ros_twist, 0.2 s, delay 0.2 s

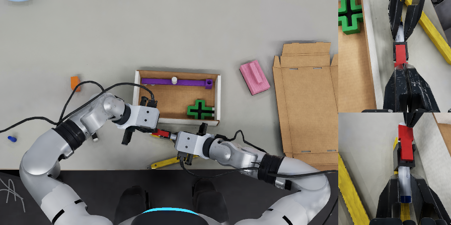R 260 -8 25, 33 72 -61, 94 -21 25, 12. L 271 51 58, -13 -63 -76, -98 20 0, 0. Camera 60 6 938, 28 1 -96, 3 -100 0

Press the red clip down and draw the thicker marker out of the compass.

right_twist: {linear: {x: 0.000, y: 0.000, z: 0.000}, angular: {x: 0.00, y: 0.00, z: 0.00}}
right_gripper: {position: 0.000}
left_twist: {linear: {x: -0.001, y: 0.001, z: -0.028}, angular: {x: 0.00, y: 0.00, z: 0.00}}
left_gripper: {position: 0.000}
